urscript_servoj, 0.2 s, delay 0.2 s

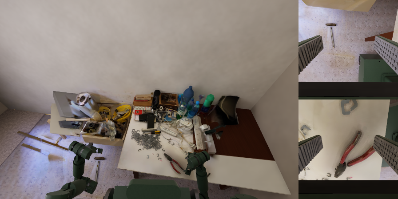R joints 117 -110 65 114 -7 -135 -49, 333 -277 58, 17 10 -98, -95 28 -14, 85. L joints -110 -87 109 -139 -7 141 -24, 394 430 121, 30 -1 -95, 0 -100 2, 85. Camera -40 20 1185, 69 0 -72, 2 -100 2
servoj([2.0468, -1.9230, 1.1370, 1.9906, -0.1199, -2.3649, -0.8506]) # right
rq_move(0) # right
servoj([-1.9198, -1.5227, 1.8976, -2.4314, -0.1154, 2.4559, -0.4266]) # left
rq_move(0) # left

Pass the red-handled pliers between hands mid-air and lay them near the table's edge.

servoj([2.0267, -2.0066, 1.1160, 1.9259, -0.1922, -2.3350, -0.5245]) # right
